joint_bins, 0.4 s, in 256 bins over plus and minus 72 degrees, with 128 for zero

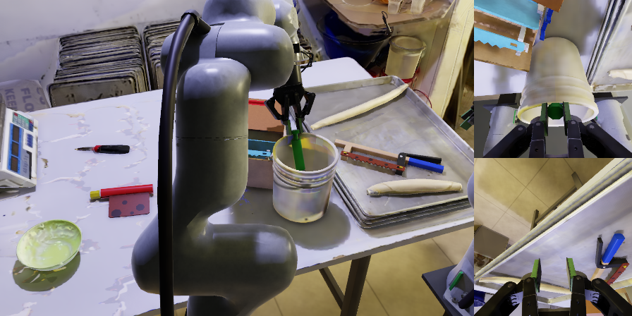R joints 3 13 -42 -133 49 133 56, 447 -564 124, 27 30 -91, -76 66 -1, 40. L joints -16 33 -16 -85 -7 89 -27, 467 -27 200, -52 0 -85, -3 -100 2, 24. Camera -482 407 966, 74 -22 -64, -29 -96 -1

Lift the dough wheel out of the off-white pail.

128 128 128 128 128 128 128 118 128 129 128 129 128 127 128 1
